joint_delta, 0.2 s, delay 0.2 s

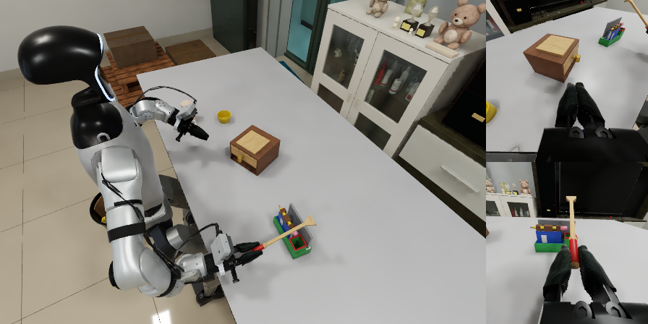R joints 20 -64 57 16 57 -71 -28, 224 -322 78, 98 -18 1, -18 -98 3, 12. L joints 11 28 0 -43 -9 53 -40, 257 94 112, 65 -64 -42, -70 -71 0, 0. Camera 63 -555 719, 31 59 -74, 89 -46 0

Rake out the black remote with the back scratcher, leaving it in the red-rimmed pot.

R526496489366192667430488
